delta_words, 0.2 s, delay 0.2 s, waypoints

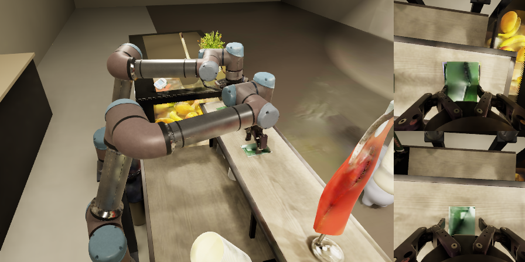R 242 700 878, 0 100 0, -28 0 96, 88. L 185 672 1145, 7 100 2, -35 0 94, 80. Camera 1019, 0 58 82, 100 -1 0

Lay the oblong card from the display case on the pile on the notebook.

R right 1 tipaway 0 L down 14 ccw 1 open 7
